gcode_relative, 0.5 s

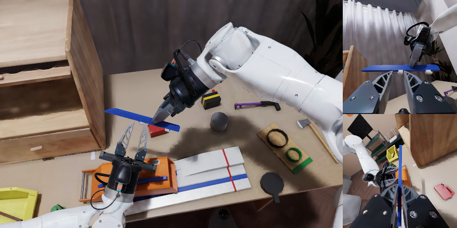R 441 -25 253, -24 74 -63, 84 -17 -52, 8. L 429 28 234, 84 -38 39, -33 -92 -20, 23. Camera 88 -12 817, 54 -8 -84, -14 -99 0

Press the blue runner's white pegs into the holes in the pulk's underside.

T1 G91 G1 X-24.7 Y20.7 Z-45.0 A-7.1 B-10.9 C6.4 S0.0
T2 G91 G1 X-19.3 Y36.5 Z-8.8 A0.0 B0.1 C0.0 S23.8
